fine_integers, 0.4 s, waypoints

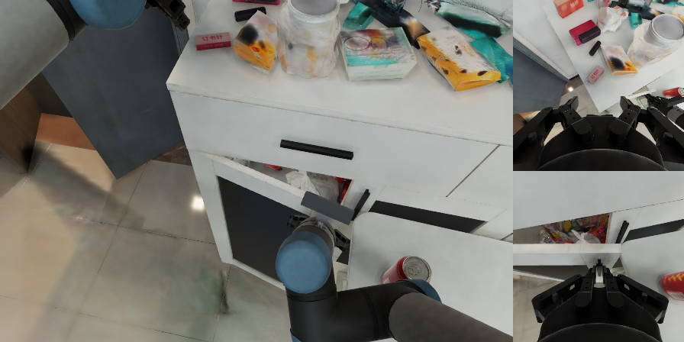R 475 -73 366, 59 -15 -79, -25 -97 0, 13. L 617 257 739, 41 -23 -88, -50 -87 0, 85. Camera 153 3 1044, 54 12 -84, 22 -98 0
47547,-7283,36626,28743,-3574,9787,1313,61656,25705,73941,28379,-7609,7030,8493

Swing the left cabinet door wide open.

47130,-7091,37157,28673,-3695,9856,2811,61661,25708,73943,28376,-7615,7038,8494
